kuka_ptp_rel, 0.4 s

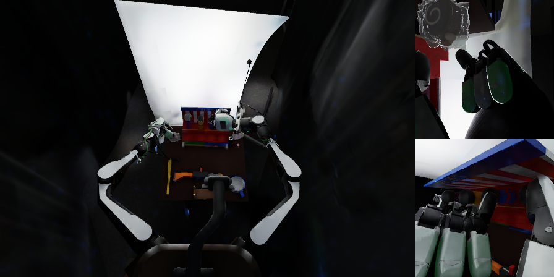R joints -7 -77 107 -101 59 -44, 626 -106 193, 38 5 -92, 9 -100 -1, 42, tips 45 105 70, 47 39 75, 21 76 6, 35 74 -11, 48 72 -25. L joints 23 -74 94 70 22 -62, 606 180 67, 27 -83 -48, 89 41 -21, 38, tips 31 -102 74, 31 -38 77, 20 -73 13, 36 -71 1, 49 -73 -16. Camera -101 -20 1123, 54 0 -84, 0 -100 1

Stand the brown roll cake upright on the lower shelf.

R: GRIP(49.5)
L: PTP_REL {A1 3.24, A2 -1.72, A3 2.35, A4 5.76, A5 -1.55, A6 -7.30}
L: GRIP(43.5)
